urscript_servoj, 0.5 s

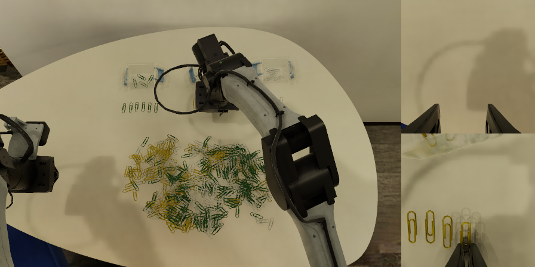R joints 26 140 118 -51 0 25, 490 6 18, 26 13 -96, 3 -99 -13, 7. L joints 30 79 62 -56 9 28, 265 349 129, 33 -1 -94, 0 -100 0, 40. Camera 3 -5 853, 44 4 -90, 2 -100 -4
servoj([0.4520, 2.4437, 2.0664, -0.8913, -0.0052, 0.4361]) # right
rq_move(237) # right
servoj([0.5200, 1.3736, 1.0743, -0.9795, 0.1639, 0.4940]) # left
rq_move(152) # left

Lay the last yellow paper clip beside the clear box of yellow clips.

servoj([0.4520, 2.4445, 2.0663, -0.8879, -0.0034, 0.4359]) # right
rq_move(224) # right
rq_move(151) # left
